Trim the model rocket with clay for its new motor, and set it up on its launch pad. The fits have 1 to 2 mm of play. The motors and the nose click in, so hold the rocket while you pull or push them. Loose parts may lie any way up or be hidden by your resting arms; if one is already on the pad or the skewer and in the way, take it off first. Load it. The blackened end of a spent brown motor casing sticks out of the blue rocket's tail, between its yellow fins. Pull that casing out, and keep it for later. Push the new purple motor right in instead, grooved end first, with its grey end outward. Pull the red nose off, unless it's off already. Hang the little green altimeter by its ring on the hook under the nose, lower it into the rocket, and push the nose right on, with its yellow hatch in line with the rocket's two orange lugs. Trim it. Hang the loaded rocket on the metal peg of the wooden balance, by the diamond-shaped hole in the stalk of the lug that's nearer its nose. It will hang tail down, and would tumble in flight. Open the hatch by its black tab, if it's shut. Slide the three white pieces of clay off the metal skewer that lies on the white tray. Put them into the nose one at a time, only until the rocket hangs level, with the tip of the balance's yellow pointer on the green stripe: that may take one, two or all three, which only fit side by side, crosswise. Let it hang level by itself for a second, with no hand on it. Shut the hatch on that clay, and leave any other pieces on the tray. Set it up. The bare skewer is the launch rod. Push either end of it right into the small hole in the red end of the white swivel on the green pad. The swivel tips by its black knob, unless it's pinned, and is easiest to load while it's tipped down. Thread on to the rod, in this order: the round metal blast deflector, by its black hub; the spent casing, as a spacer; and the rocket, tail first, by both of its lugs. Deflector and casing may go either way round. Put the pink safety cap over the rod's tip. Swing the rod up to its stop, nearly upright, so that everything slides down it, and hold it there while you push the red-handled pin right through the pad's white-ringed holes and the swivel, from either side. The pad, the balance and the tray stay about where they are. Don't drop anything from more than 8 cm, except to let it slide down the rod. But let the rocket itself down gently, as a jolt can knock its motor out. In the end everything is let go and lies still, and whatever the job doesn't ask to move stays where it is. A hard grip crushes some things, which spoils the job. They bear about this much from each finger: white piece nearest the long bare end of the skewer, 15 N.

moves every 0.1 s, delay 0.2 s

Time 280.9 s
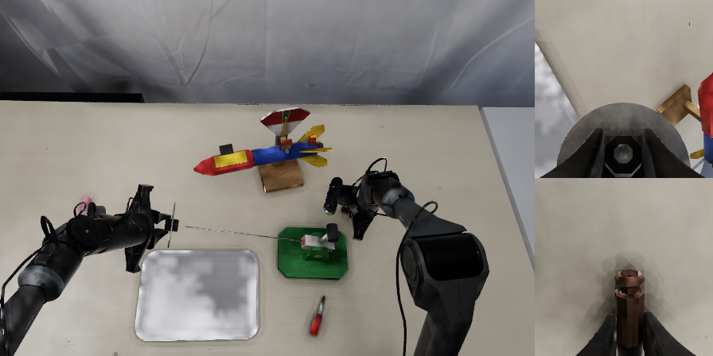C561 R570730350506598520524479595016 L462697328542579545517445582023

hold
L503502500
L506503500499500501490
L508503500
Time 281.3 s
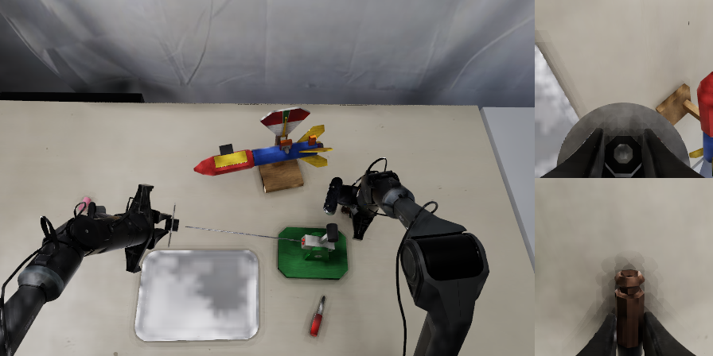C561 R570730350506598520524479595016 L462697328542579545517445582023

L507503501
L506503503
L506504504
L509505503
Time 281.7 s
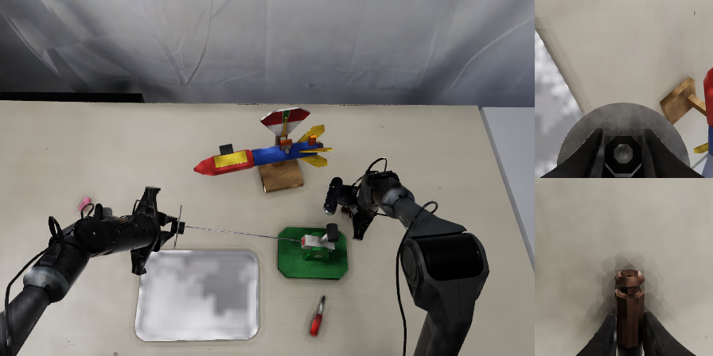C561 R570730350506598520524479595016 L465697327542579544517445582023

L513506501
L519508498
L525509496498502499490
L521509496497502499490
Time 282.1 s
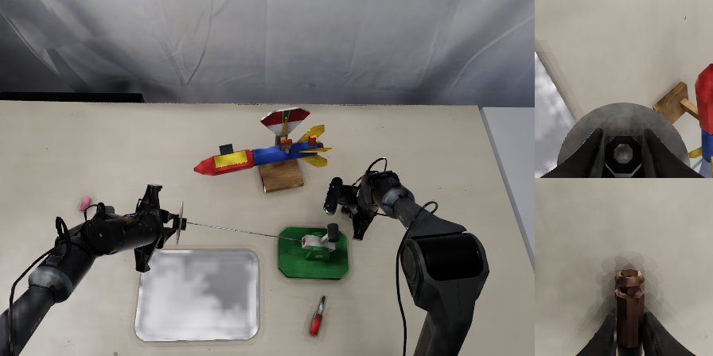C561 R570730350506598520524479595016 L466697329540578548516443580023

L520509495497503500490
L519510495496502500490
L520510494496502500490
L515510494497502500490
